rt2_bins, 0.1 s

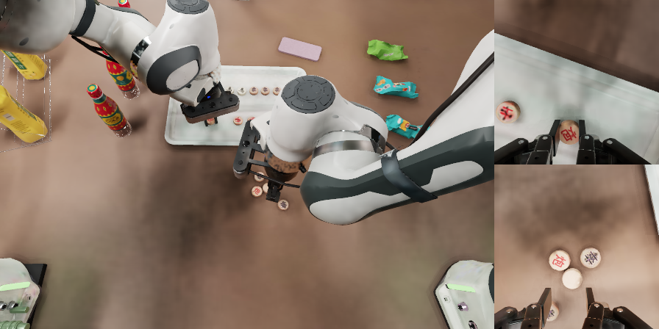R 239 -82 39, -3 1 -100, 96 -27 -3, 42. L 439 88 22, -1 0 -100, -34 94 0, 24. Camera 0 0 700, 41 -2 -91, 0 -100 2

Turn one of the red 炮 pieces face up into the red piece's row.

0 128 128 126 127 127 129 135 128 128 128 128 128 113 255
